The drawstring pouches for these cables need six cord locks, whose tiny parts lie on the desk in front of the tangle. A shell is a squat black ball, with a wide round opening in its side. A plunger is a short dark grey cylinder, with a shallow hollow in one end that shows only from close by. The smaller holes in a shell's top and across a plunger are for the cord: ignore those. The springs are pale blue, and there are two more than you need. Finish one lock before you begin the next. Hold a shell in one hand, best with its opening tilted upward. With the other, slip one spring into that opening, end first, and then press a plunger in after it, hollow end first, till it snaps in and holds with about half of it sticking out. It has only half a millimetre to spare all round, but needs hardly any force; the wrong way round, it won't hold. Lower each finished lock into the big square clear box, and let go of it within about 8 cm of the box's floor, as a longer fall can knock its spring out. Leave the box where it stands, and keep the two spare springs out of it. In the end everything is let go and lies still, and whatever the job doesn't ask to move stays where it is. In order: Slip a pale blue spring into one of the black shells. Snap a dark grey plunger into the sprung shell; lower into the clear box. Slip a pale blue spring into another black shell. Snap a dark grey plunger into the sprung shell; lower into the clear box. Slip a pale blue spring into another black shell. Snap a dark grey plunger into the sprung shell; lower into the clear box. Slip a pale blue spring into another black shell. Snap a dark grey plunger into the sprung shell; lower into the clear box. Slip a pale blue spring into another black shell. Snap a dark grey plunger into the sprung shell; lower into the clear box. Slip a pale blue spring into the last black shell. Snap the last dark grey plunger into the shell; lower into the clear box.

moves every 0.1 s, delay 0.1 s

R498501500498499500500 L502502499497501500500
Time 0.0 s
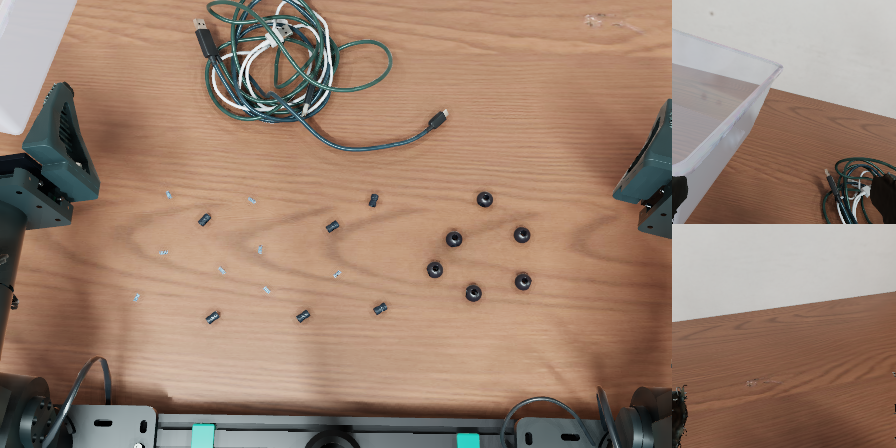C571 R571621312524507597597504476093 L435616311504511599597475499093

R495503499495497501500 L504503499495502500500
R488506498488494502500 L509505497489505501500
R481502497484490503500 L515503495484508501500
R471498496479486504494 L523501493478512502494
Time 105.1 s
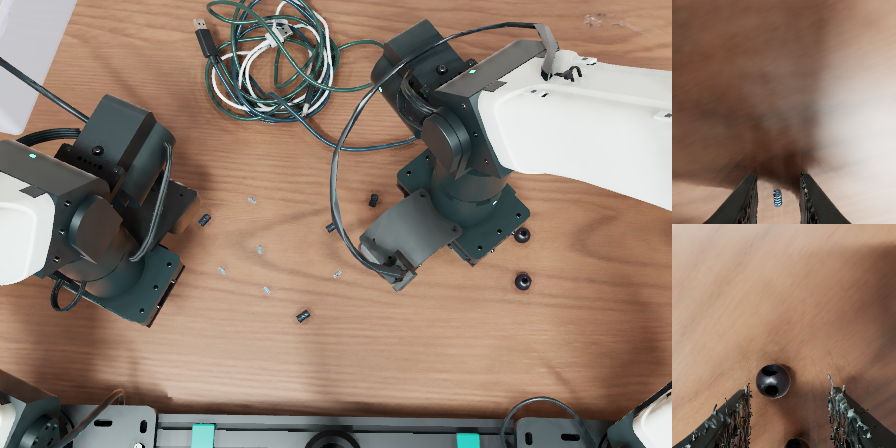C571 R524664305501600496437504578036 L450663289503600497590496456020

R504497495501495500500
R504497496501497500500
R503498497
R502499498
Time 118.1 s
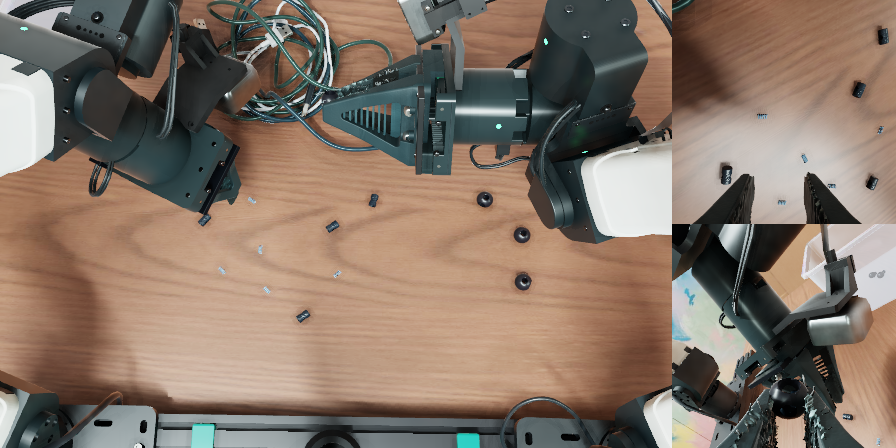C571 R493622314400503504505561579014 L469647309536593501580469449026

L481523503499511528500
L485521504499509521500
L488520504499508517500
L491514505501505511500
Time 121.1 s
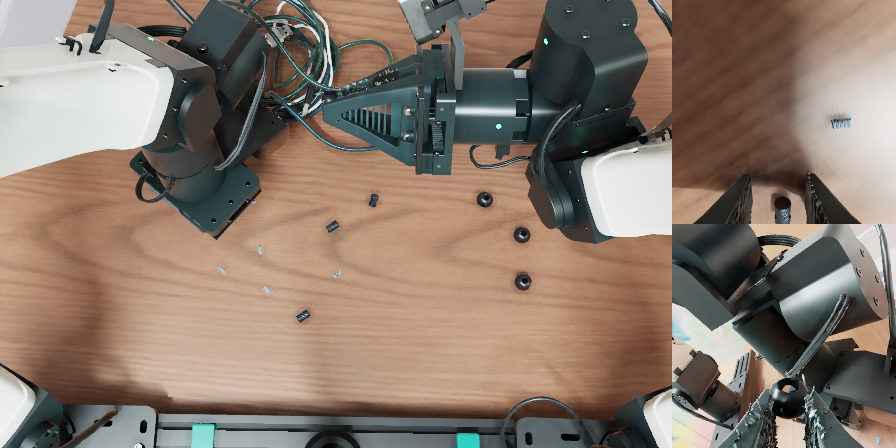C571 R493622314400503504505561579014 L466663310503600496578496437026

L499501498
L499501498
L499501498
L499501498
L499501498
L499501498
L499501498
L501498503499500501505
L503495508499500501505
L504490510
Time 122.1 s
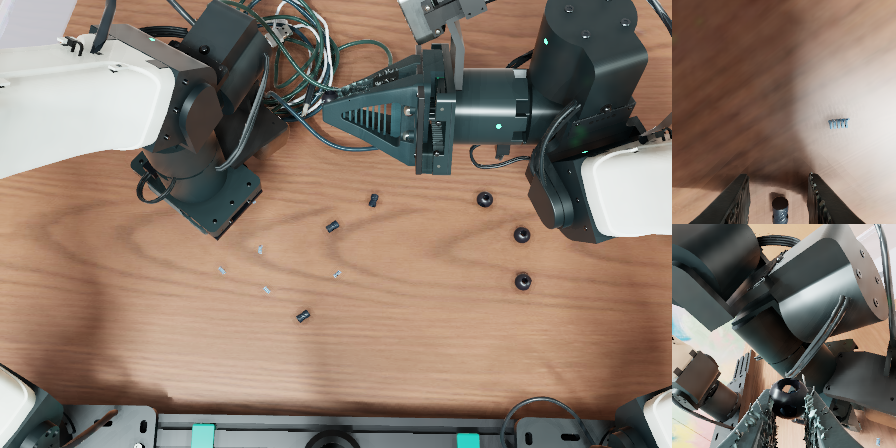C571 R493622314400503504505561579014 L466663309502600496578496437029

L504485510
L502486507
L503487509504500498500
L503488508505500497500
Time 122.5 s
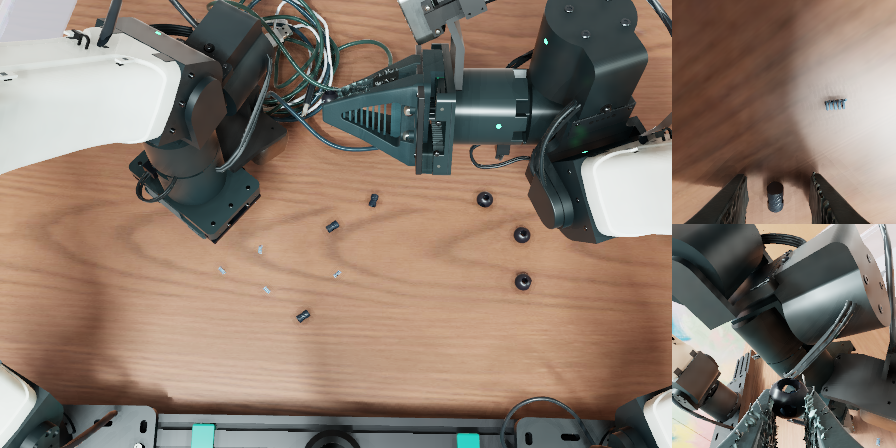C571 R493622314400503504505561579014 L465662308500600491578495437030

L502488506505500497500
L502488506505500498500
L503489508505500498500
L503489509505500498500
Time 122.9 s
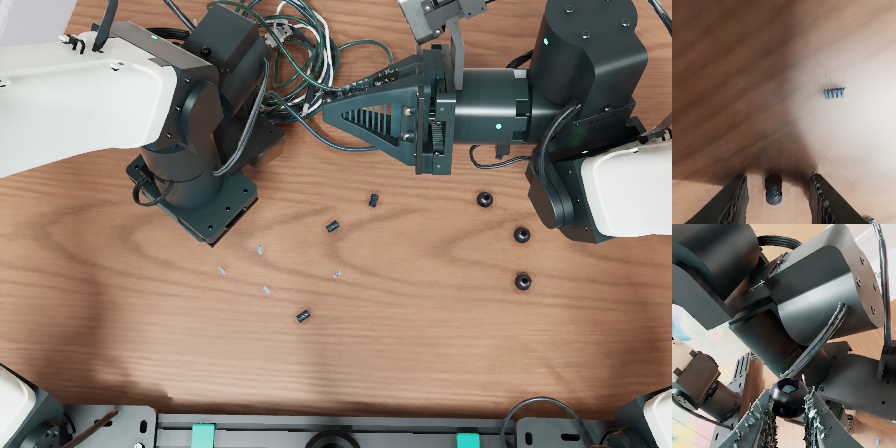C571 R493622314400503504505561579014 L465662307500600491578495437030

L503489509504500498500
L504489509504500498500
L504489509505500497500
L504489510505500497500
L503492507503500498500
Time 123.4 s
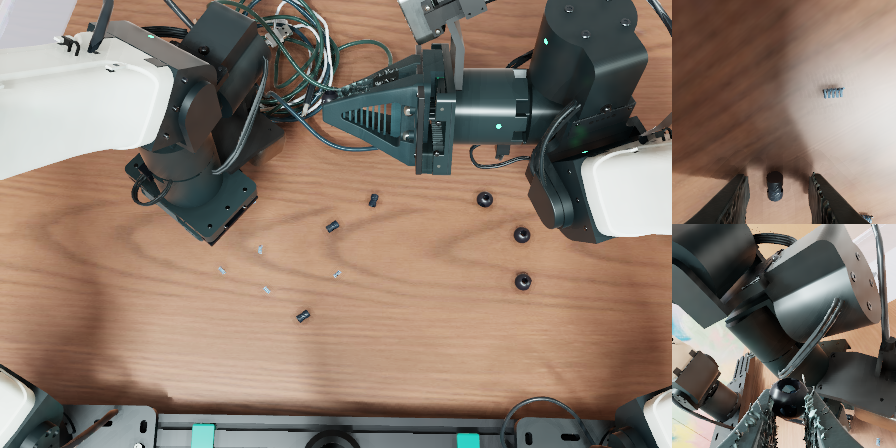C571 R493622314400503504505561579014 L465661307501600493578495437030

L502496505
L502497505
L502498505
L501498504
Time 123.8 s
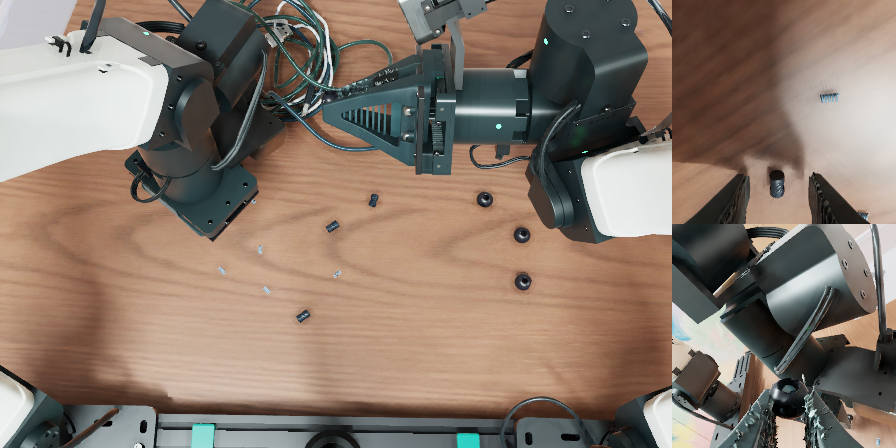C571 R493622314400503504505561579014 L466660308502600495578496437030

hold
hold
hold
hold
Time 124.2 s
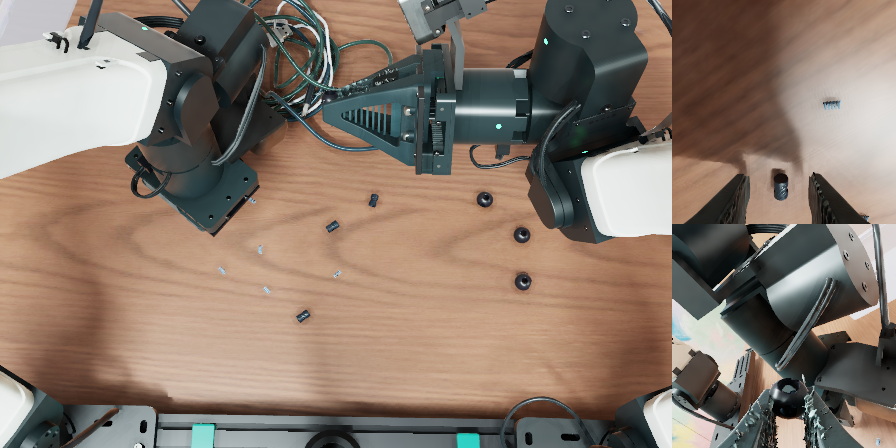C571 R493622314400503504505561579014 L466659309502600496578496437030

hold
L500504498500500500494
L500507498500500500494
L498509496
L498511495
L497513492
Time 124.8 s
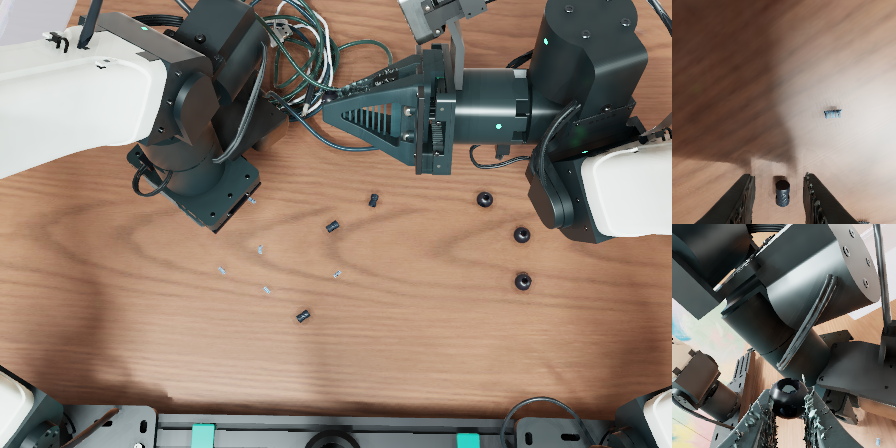C571 R493622314400503504505561579014 L466659310503600498578496437025

L496514490496500502500
L495515488496500502500
L495515488496500502500
L495513488496500502500
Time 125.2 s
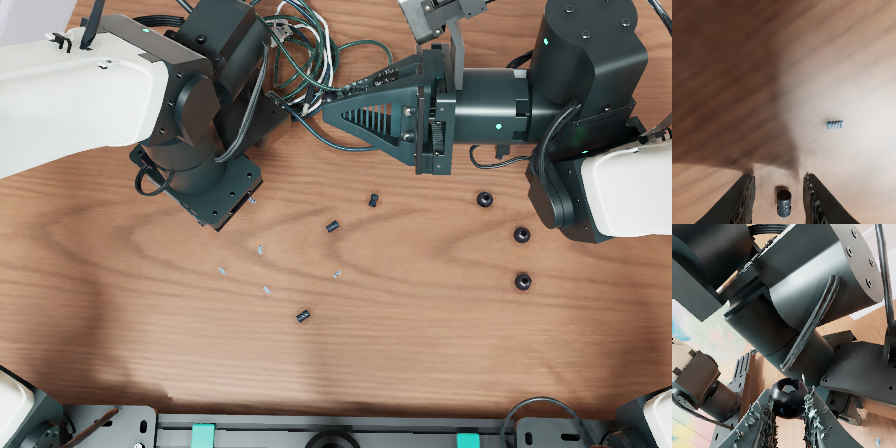C571 R493622314400503504505561579014 L467660311504600499578496437025

L495512488496500502500
L495512489496500502500
L495512489496500502500
L495512489496500502500
L496509490496500502500
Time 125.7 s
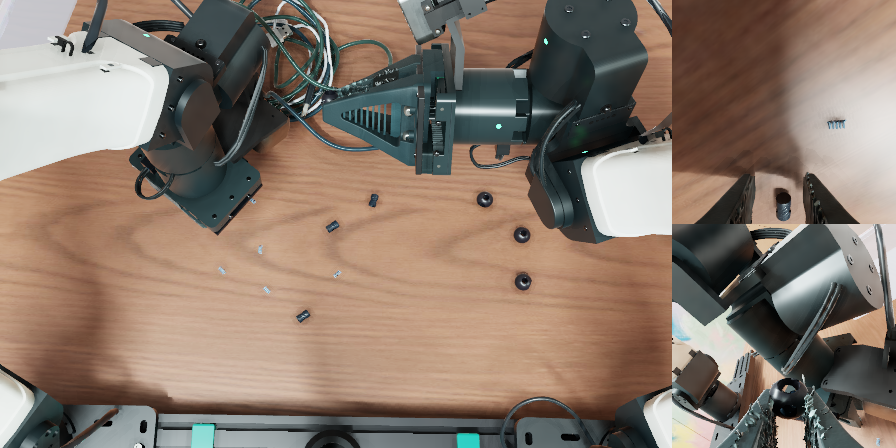C571 R493622314400503504505561579014 L466661310503600498578496437025

L498505495
L499502498
L500502498
L500502498
L499502498
L499502498
L500502498
L500502498
L499502498
L499502498
L500502498
L500502498499501500494
L500502499499501500494
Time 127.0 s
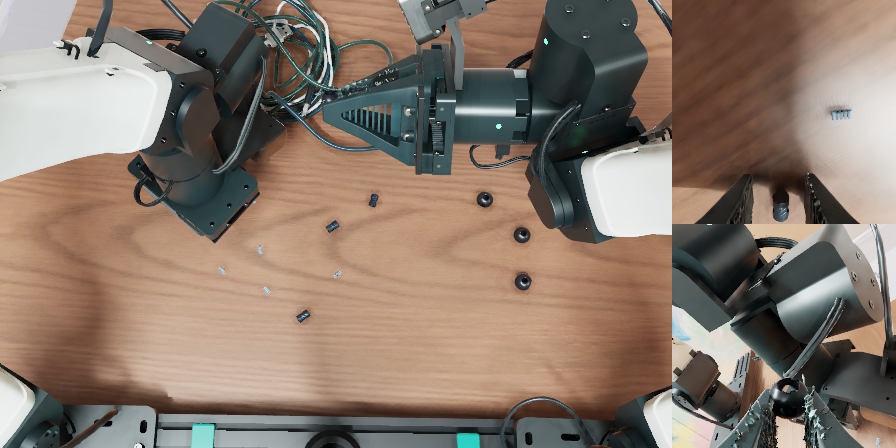C571 R493622314400503504505561579014 L465663309502600496578496437023

L500502499500501500489
L500502499500501500490
L499502498499501500492
L499501498499501500494
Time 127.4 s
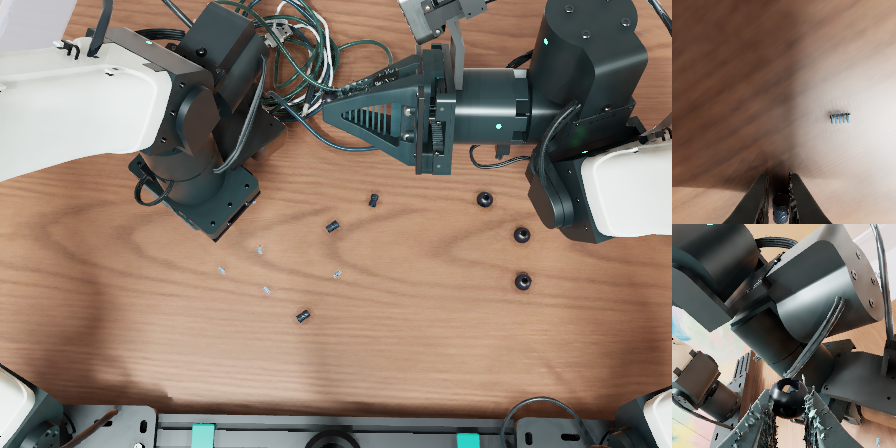C571 R493622314400503504505561579014 L466663309503600496578496437009

L499501498499501501495
L499501498499501501495
L500496500499500499500
L502490501
L509477508501495490504
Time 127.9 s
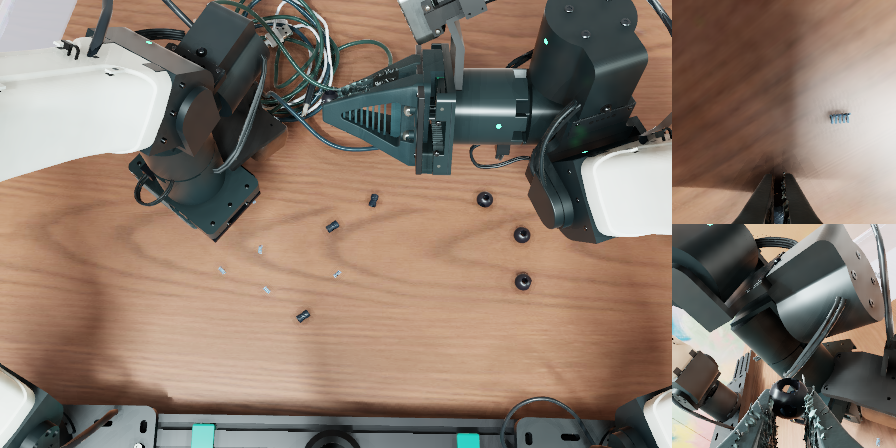C571 R493622314400503504505561579014 L466663309502600496578496437005

L516463515504491481500
L528447525508486468500
L536435528510483458500
L540432525509484451500
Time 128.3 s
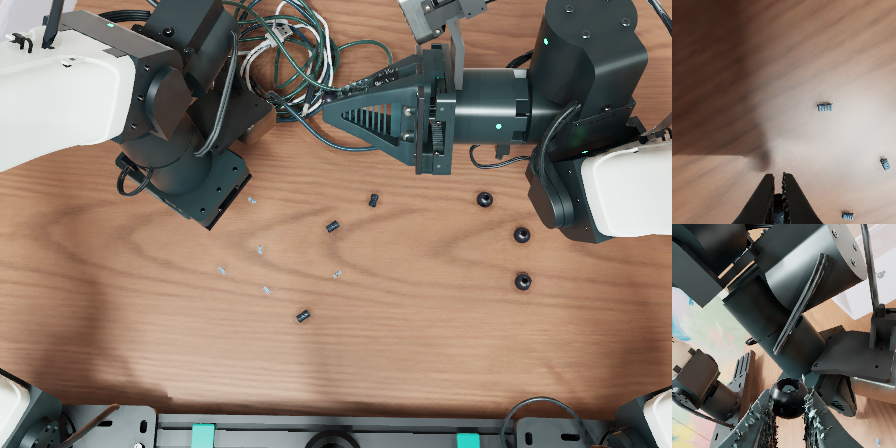C571 R493622314400503504505561579014 L467656310518598497581483445006

L542432522508486447500
L542432514504491445500
L540434506501496444500
L539431502500503444500
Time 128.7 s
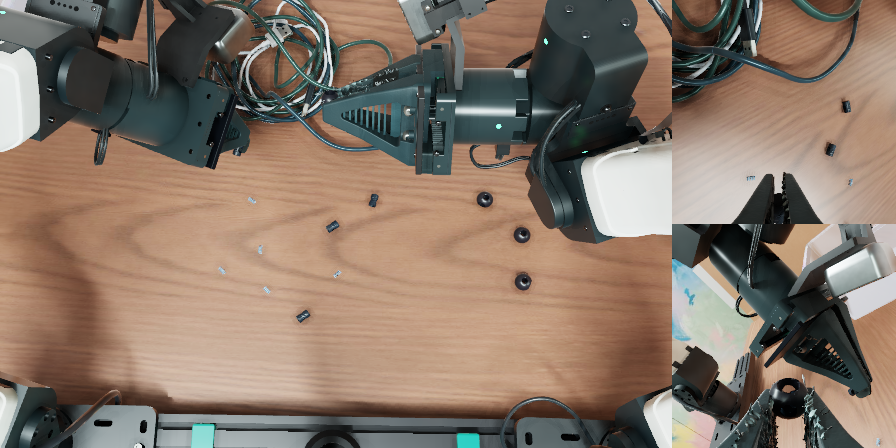C571 R493622314400503504505561579014 L475639320562577513572449453006

L538427498500509445500
L534432493499514452500
L529441487497517460500
L523457484494517471500
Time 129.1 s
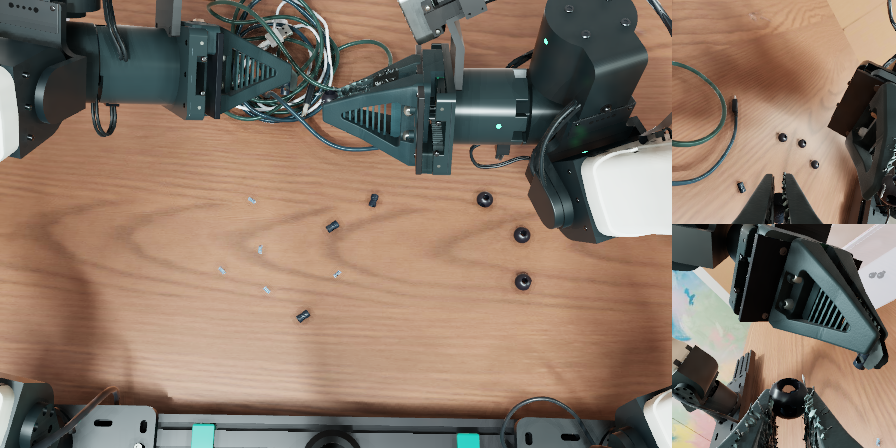C571 R493622314400503504505561579014 L484622324593535514536426444006

L519471483491515479500
L517481484491513486500
L516487485492511490500
L513492487493508494500
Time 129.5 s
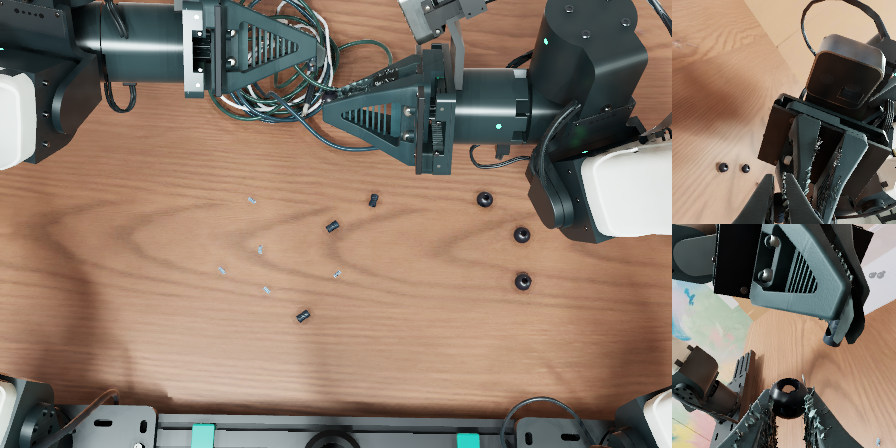C571 R493622314400503504505561579014 L489614324599514503513421441006

L509495489494506496500
L506495491495504498500
L504495493497503498500
L503495493498503499500
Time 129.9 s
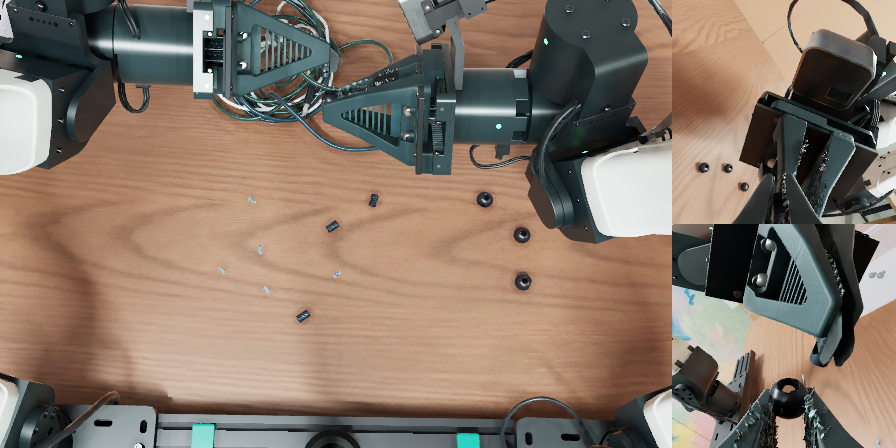C571 R493622314400503504505561579014 L491614323599511500509417444006

L503495494499503499500
L503494494500503499500
L503494495501503499500
L502494497
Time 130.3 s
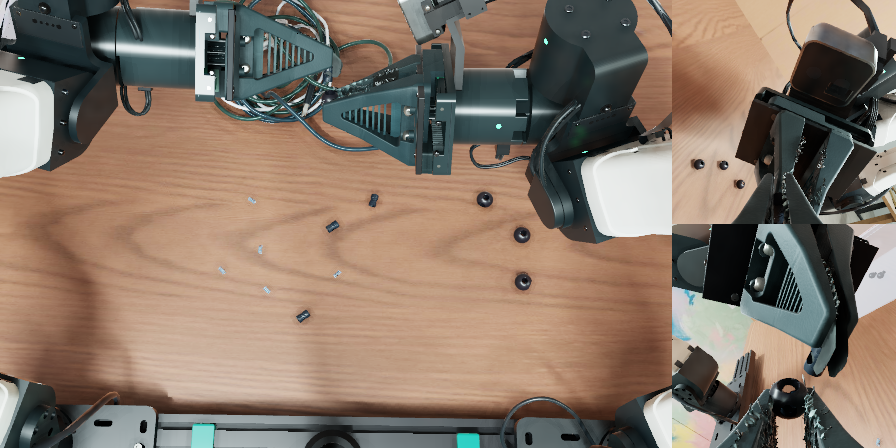C571 R493622314400503504505561579014 L491614322599511498508416446006

L501494498
L500494500
L500494500
L500494501
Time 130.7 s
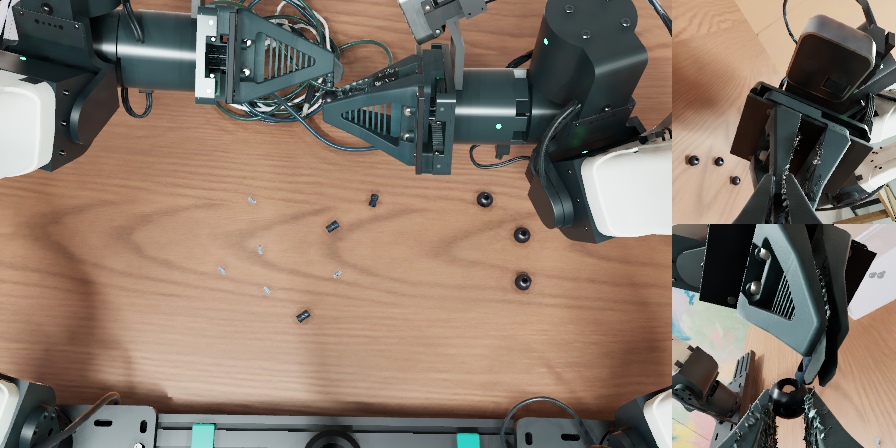C571 R493622314400503504505561579014 L492614321599511496507416447006

L500494501
L500496502
L500497502
L500498502
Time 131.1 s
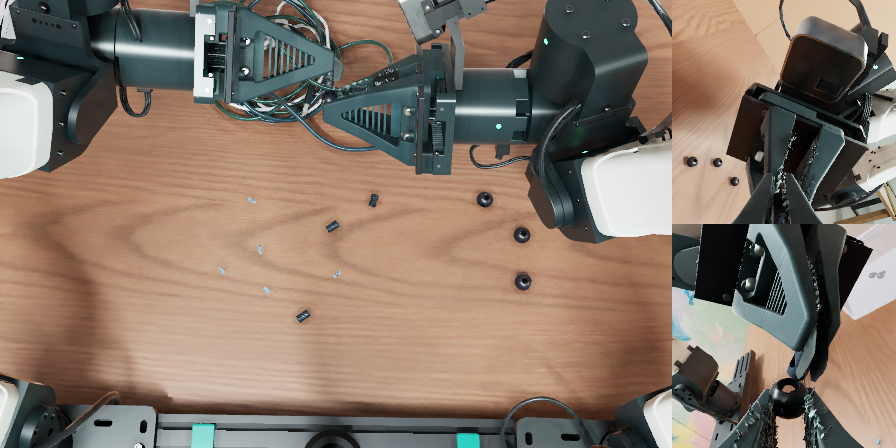C571 R493622314400503504505561579014 L492613321599511496507416446006

hold
hold
hold
hold
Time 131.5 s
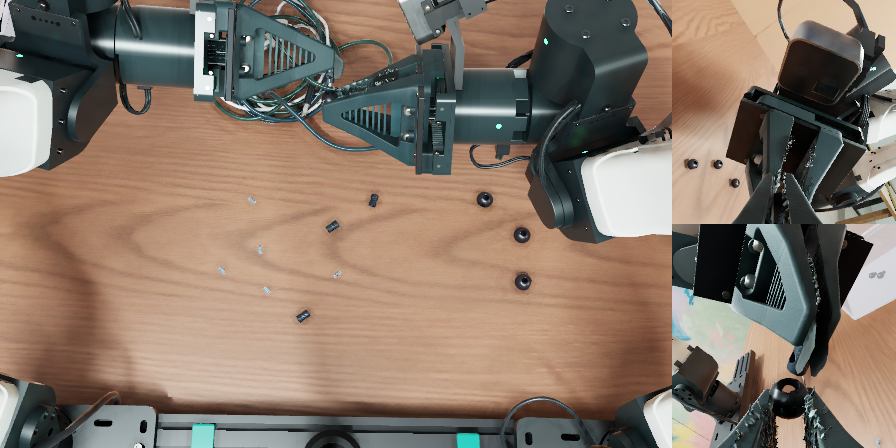C571 R493622314400503504505561579014 L492613321599510496507417445006

hold
L500501499489498499500
L500502498478497499500
L500504497474496499500
L500507496475497499500
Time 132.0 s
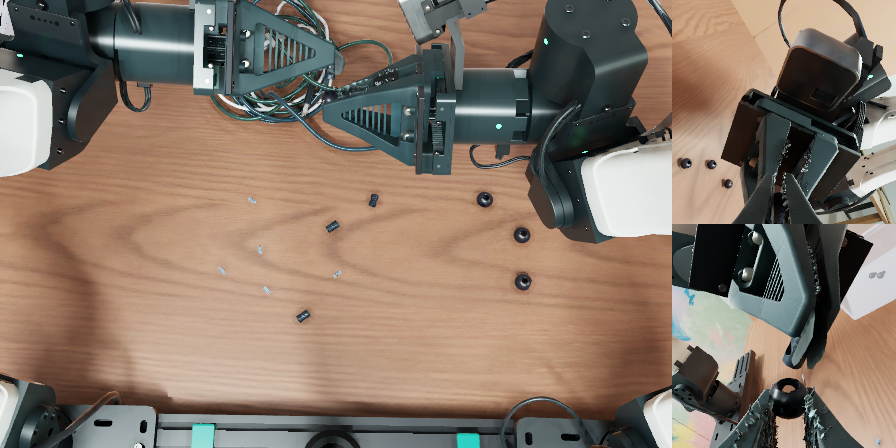C571 R493622314400503504505561579014 L492612321600509497507413452006

L500508495482498500500
L500511493487498500500
L500513492491499501500
L500514492492499501500
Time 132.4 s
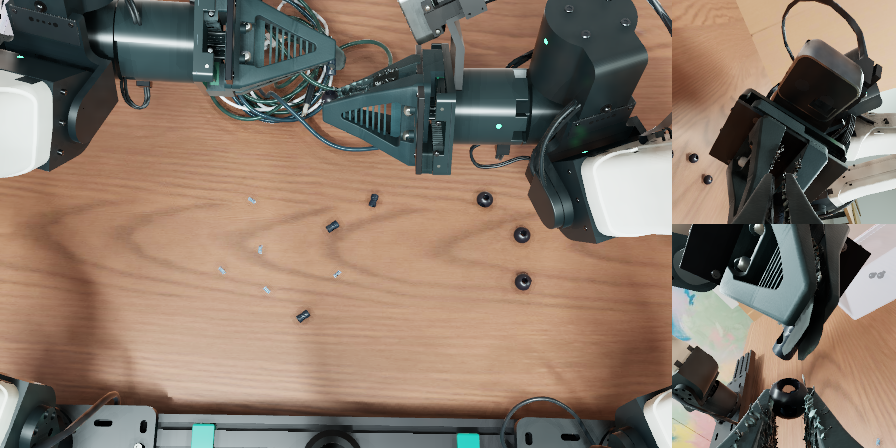C571 R493622314400503504505561579014 L492611321600508498507407463006

L499513493493499501500
L499514493493499501500
L499513493494499501500
L499513493495499501500
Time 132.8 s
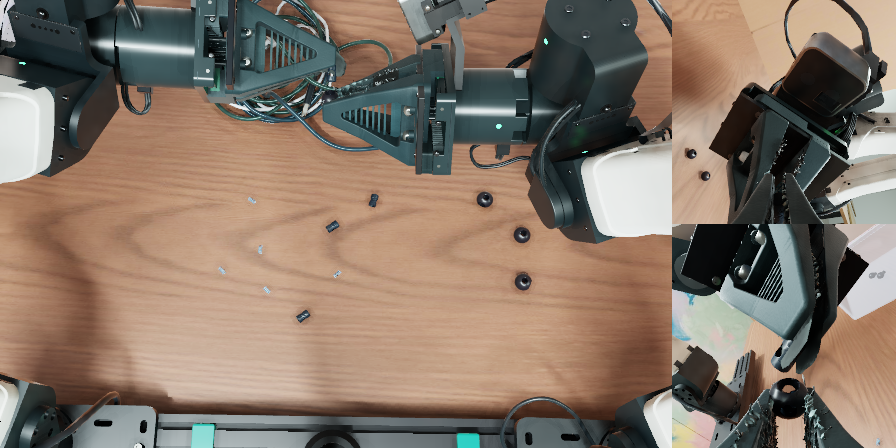C571 R493622314400503504505561579014 L492612321600508497507407465006

L499512494495499501500
L500511494495499501500
L500511495495499501500
L500511495495499501500
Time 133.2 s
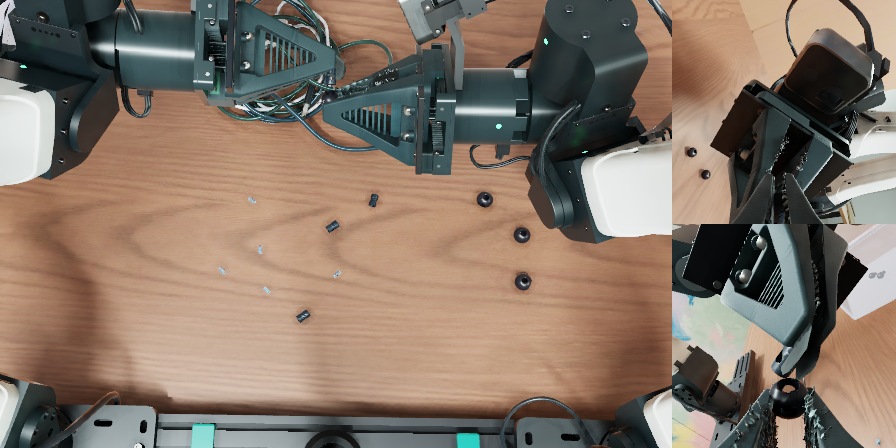C571 R493622314400503504505561579014 L492613320600508497507406466006

L499508497496499501500
L500505499
L500504500
L500503500
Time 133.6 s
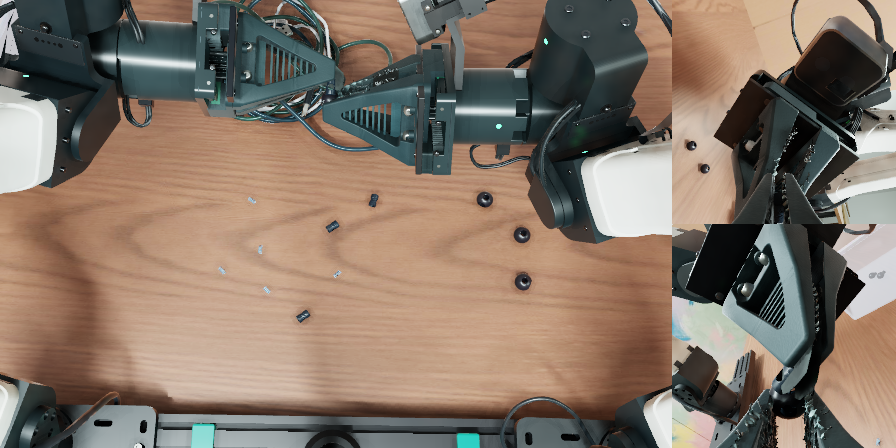C571 R493622314400503504505561579014 L492614319600509497507405468006

L500502499
L500502499
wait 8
L500502500
L499502500
L499502500502500500500
L499503501503501500500
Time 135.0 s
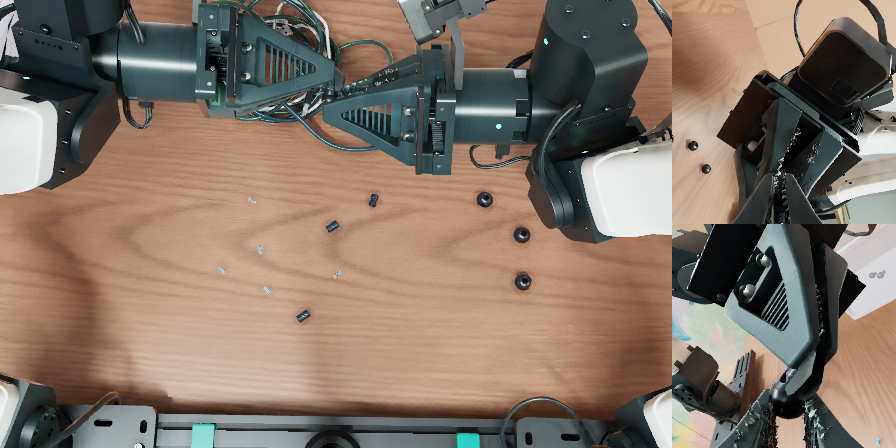C571 R493622314400503504505561579014 L492615319600509498508405469006

L499502500509501500500
L499502500514502501500
L500502499518503501500
L500501499521503501500
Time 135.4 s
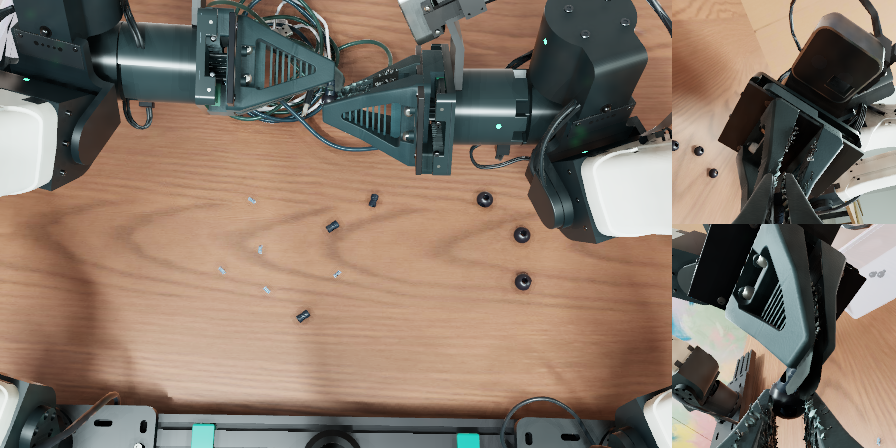C571 R493622314400503504505561579014 L492615319600509498507409460006

L500500498523503501500
L500501497523503501500
L500501497522503501500
L500501497522502501500
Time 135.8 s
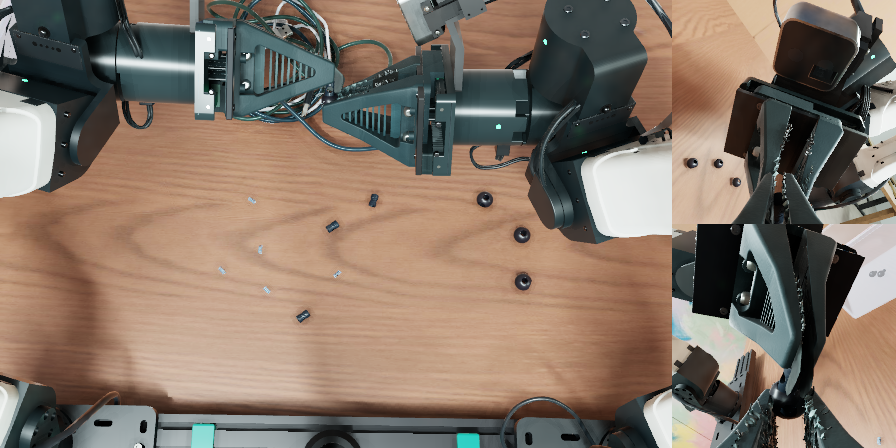C571 R493622314400503504505561579014 L492614318600509497505420440006

L500502497520502501500
L500502497518502501500
L500502498514501501500
L500501499511501501500
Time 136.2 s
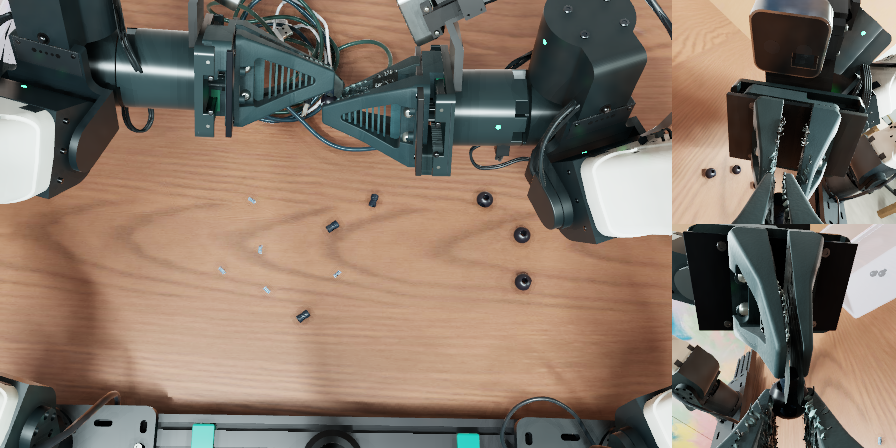C571 R493622313400503504505561579014 L492614317599510496504432426006

L500501500507500501500
L500501500504500501500
hold
hold
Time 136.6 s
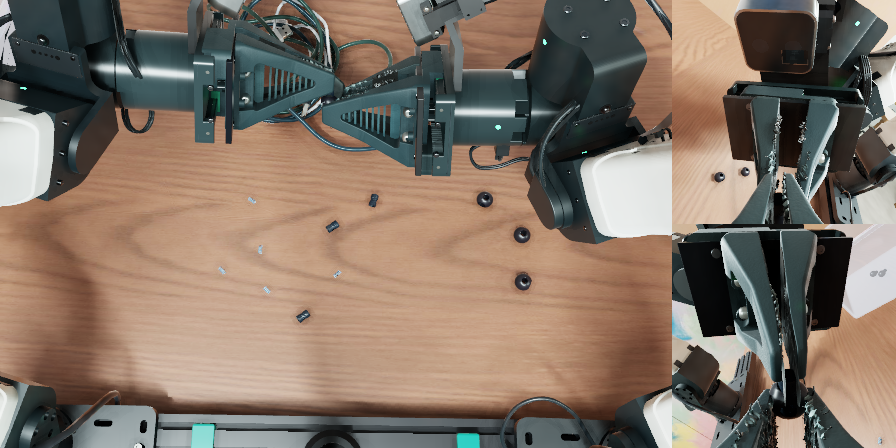C571 R493622313400503504505561579014 L492614317599510495503438421006

hold
hold
R500500500500500500517
R500500500500500500517
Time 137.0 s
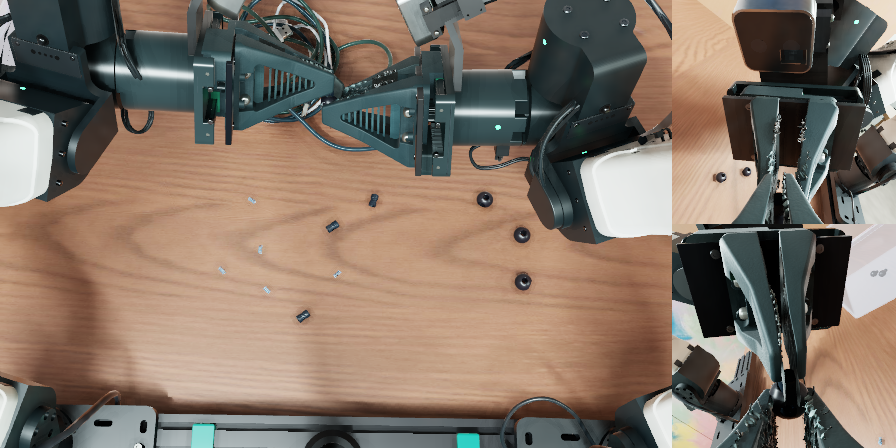C571 R493622313400503504505561579017 L492614316599511495503439421006

R500501500500500500510 L500498502
L500495504
R501504498 L499493505
R501506497 L499491506
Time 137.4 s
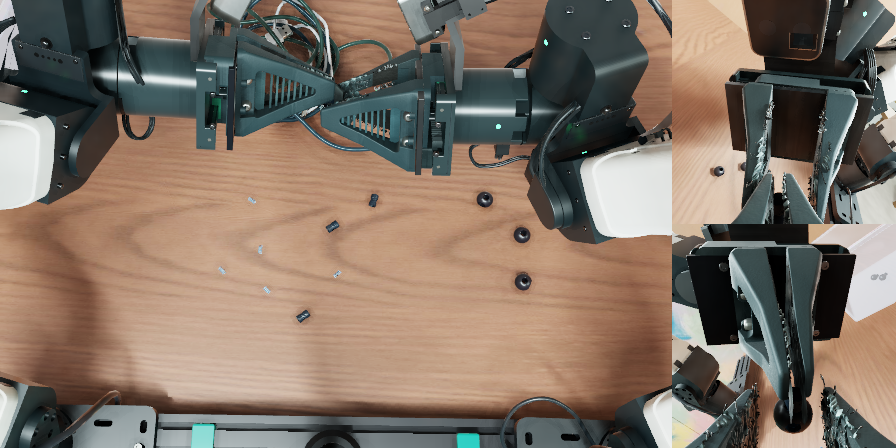C571 R493621314400502504504560580030 L492616316599512495504437422006

R506509496 L495488508
R511513495497501499500 L493484510504499499500
R519516501496505499500 L483481518506496498500
R525516507496507499500 L473479524506492498500
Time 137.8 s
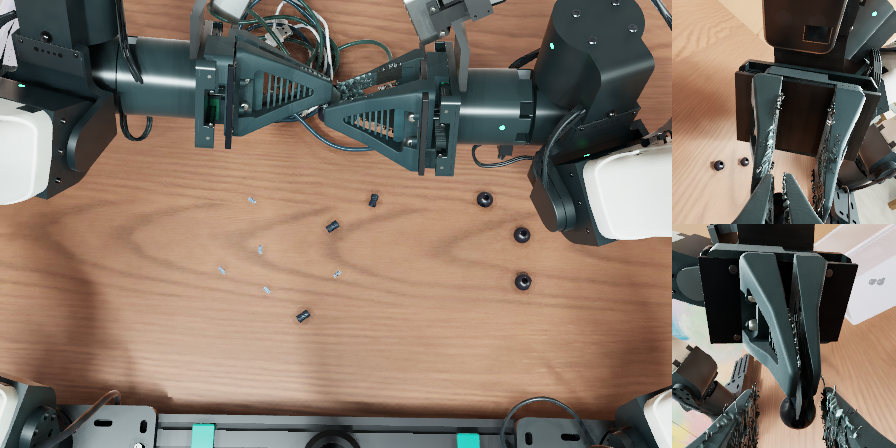C571 R494621314400501506505558581030 L491616317599513496506435424006

R524516509499509497500 L466480527506486501500
R522519507501510494500 L463481527506482505500
R520522505507511489505 L457481531507474512500
R520519505516513485505 L451483537507467519500
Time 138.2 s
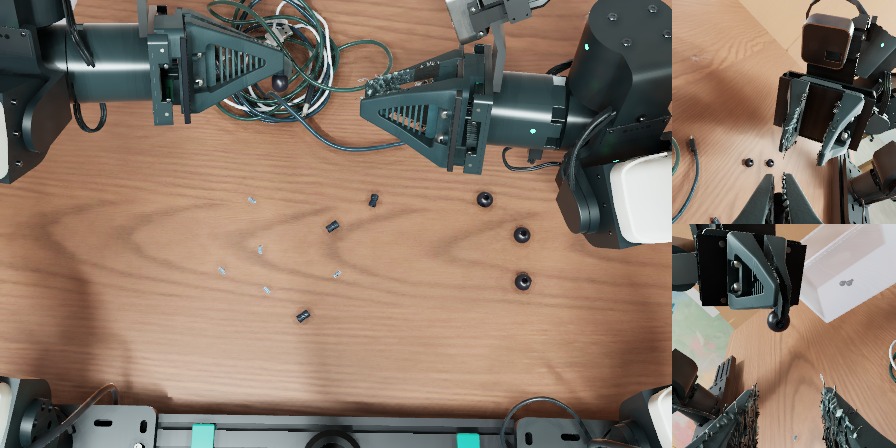C571 R501625317401505515515559579031 L480616323598518512521432430006

R521518506524512478500 L445484540508464526500
R522522506527510473500 L441485542507462530500
R523523507531505467500 L436487542506462535500
R523522509533501462500 L432488540504462537500
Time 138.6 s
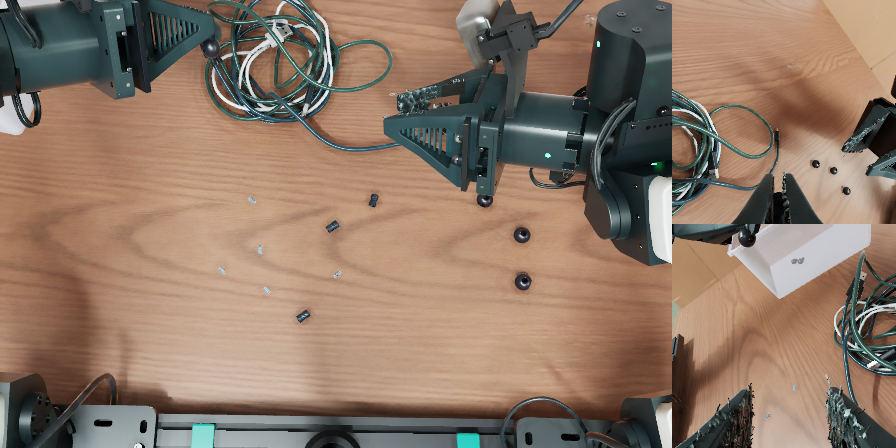C571 R508632317407525527536545582034 L467615330581542541559441445006

R523518511535494459500 L424488540500463539500
R523516512534488456500 L417487539496463540500
R522516509531481456500 L409489540491465537500
R521517506527477455500 L404494539486466535500
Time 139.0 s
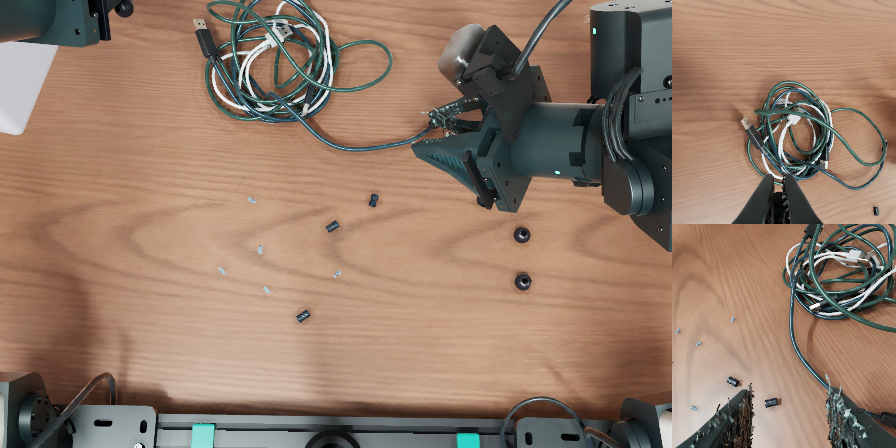C571 R516640317422555531543510590034 L450613339542570557591467474006

R521517504523472457500 L401498538482470526500
R521519503519469458500 L403497538481473519500
R522522501514466459500 L408501536481476511500
R522523499510464460500 L416505534482479505500
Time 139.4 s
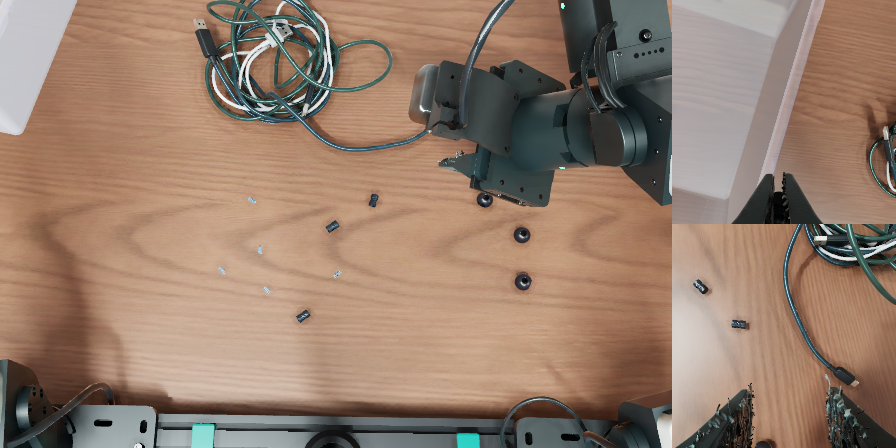C571 R522644317444580524515481597034 L424616351506591542599490507006

R522523498507462463500 L429512530484483501500
R522522498504461465500 L440518527486486499500
R521522497501462469500 L458528522488490498500
R519522497499463472500 L470536520490493498500
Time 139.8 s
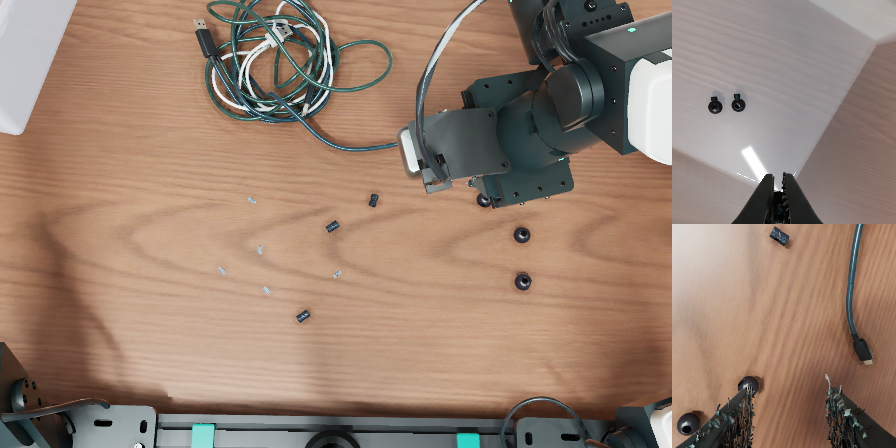C571 R528650316471595511472480594034 L403622361501598519596494526006

R517522497497467476500 L480547516491495498500
R515522496495471479500 L485553513491496498500
R512522496495476484500 L487551509492496498500
R510523496495480487500 L487547509494496499500
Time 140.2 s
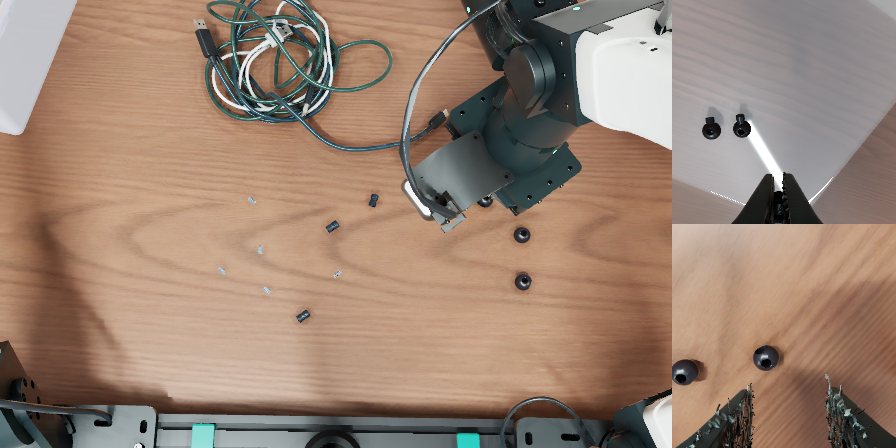C571 R532657315491600502441493580034 L399640366504600505596495529006

R507519496496487491500 L487536509497496500500
R505516496497491494500 L487528510499496501500
R503511497498495496500 L488518509500496501500
R502509495497497497500 L488512508501496501500
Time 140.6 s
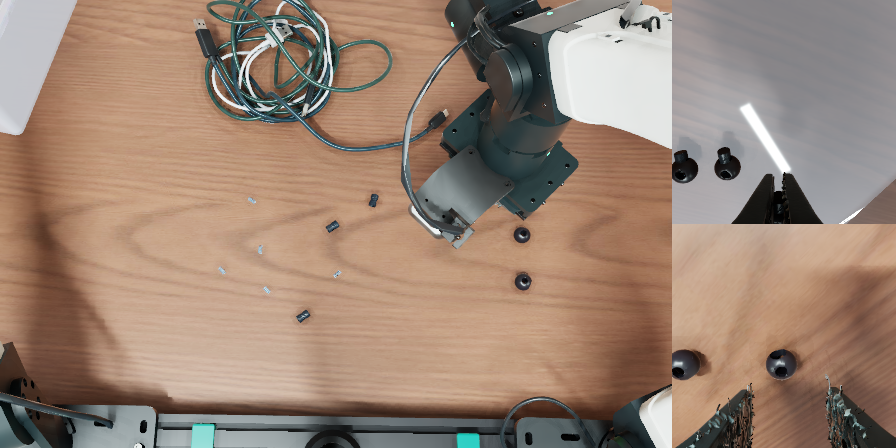C571 R533661315499600500431499572034 L399653367506600497596495529006

R502508493496498497500 L489506507502497502500
R502508493496498498500 L489502506502497502500
R502507493497498498500 L489501506502496502500
R502507493497498498500 L489501505502496502500
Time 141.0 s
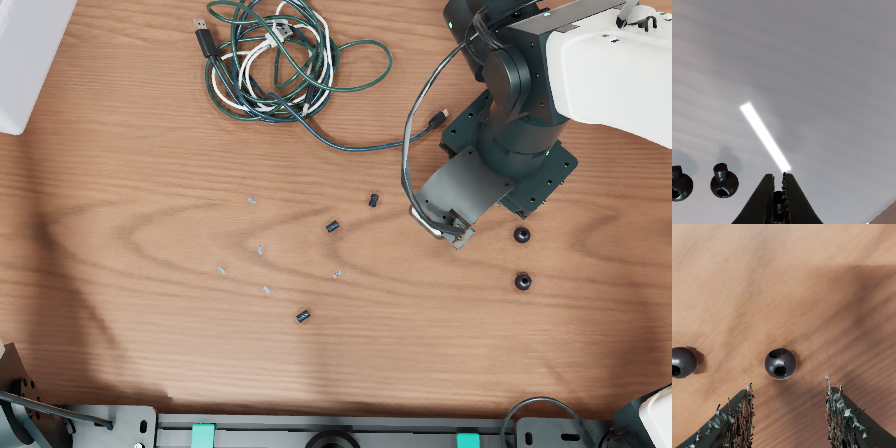C571 R534661315500600499430500572034 L399655367506600497596495529006

R501506494497499498500 L490501505502496501500
R502505495497499499500 L490501504502496501500
R502503496 L491501504502497501500
R501501497 L494501502
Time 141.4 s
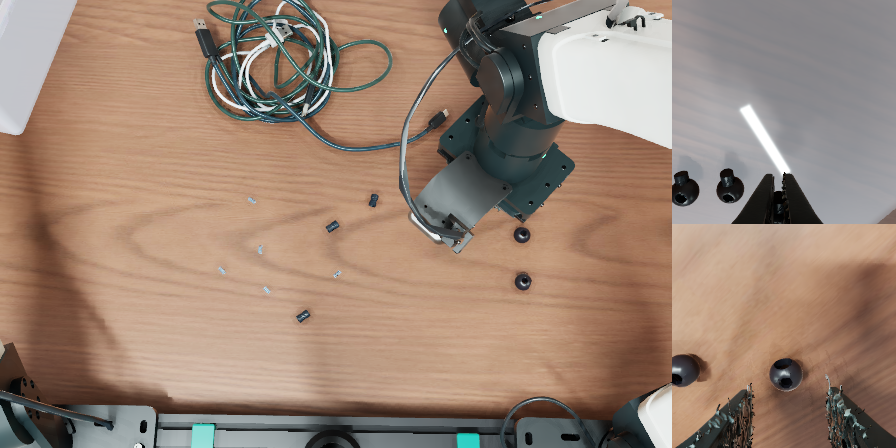C571 R534663314501600498429502570034 L397655368506600498595495530006

R501501498 L497500502
R501501498
R501501498
R501501498
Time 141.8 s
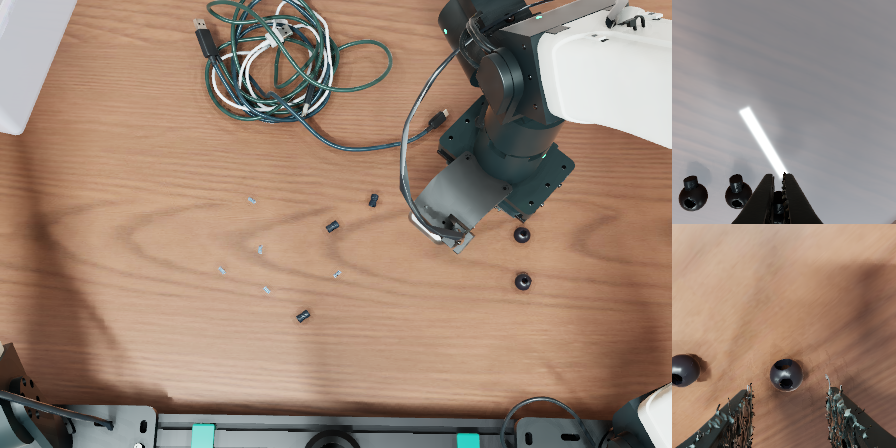C571 R534663314501600497429502570034 L396655369505600499595495532006

hold
hold
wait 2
R499506499 L500500500500500500523
R498512498 L501500500500500500523
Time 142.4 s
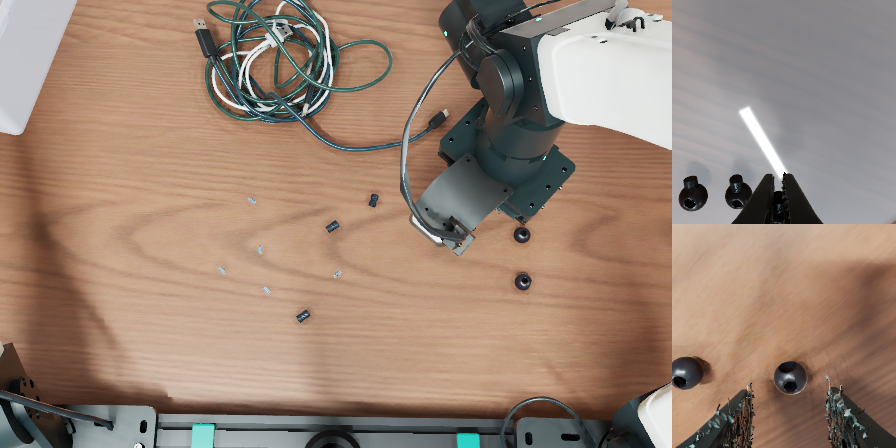C571 R534663314501600497429503570034 L396655369505600499595495532010

R499513498 L500500500500500500514
R498511498 L500500499
R498507500 L501495499
R498506500 L501490498501500501500
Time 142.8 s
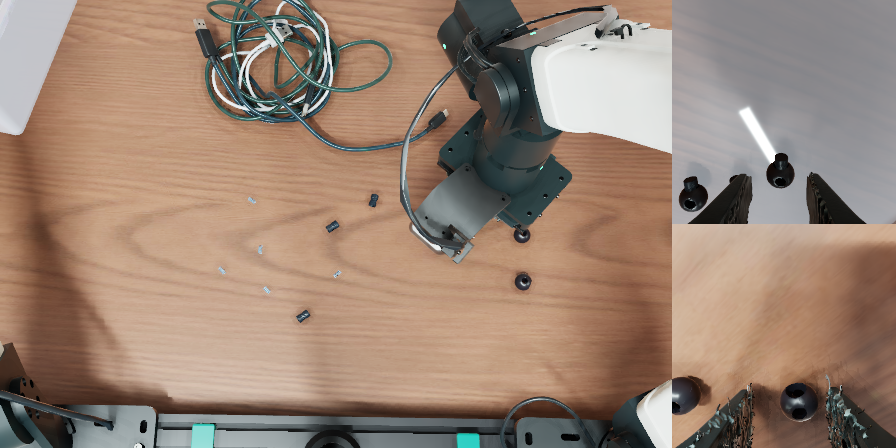C571 R534667313501600496429503570034 L396655369505600499595495532028

R498504500 L501474497503500501500
R498502500 L502458495505500502500
R498501500 L504435492509500504500
R498501500 L504415491513500505500
